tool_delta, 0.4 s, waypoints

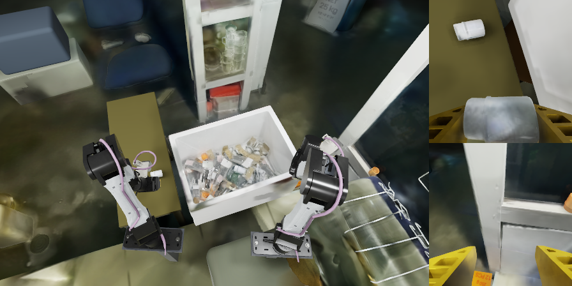R 460 880 481, 82 37 43, 48 -5 -87, 53. L -284 1067 423, 22 90 37, 97 -23 -2, 51. Camera 1281, 0 86 51, 100 0 0

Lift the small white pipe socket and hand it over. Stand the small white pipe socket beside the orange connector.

R526416406566512483501 L562561425469537443493
